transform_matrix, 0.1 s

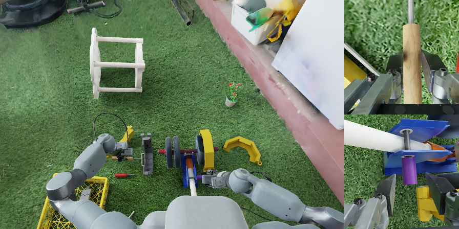R 285 -94 206, 19 42 -89, 96 9 25, 39. L 418 370 61, 0 -19 -98, -99 -11 2, 20. Camera 63 58 1472, 43 2 -90, 3 -100 -1
right matrix: -0.183 0.964 0.191 0.285 0.901 0.087 0.425 -0.094 0.393 0.250 -0.885 0.206; gripper: 0.039
left matrix: 0.108 -0.994 -0.004 0.418 -0.977 -0.105 -0.188 0.370 0.186 0.024 -0.982 0.061; gripper: 0.020

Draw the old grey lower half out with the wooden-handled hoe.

right matrix: -0.182 0.964 0.191 0.285 0.901 0.086 0.424 -0.094 0.393 0.250 -0.885 0.206; gripper: 0.040
left matrix: 0.095 -0.995 -0.001 0.421 -0.977 -0.093 -0.191 0.366 0.190 0.020 -0.982 0.091; gripper: 0.000
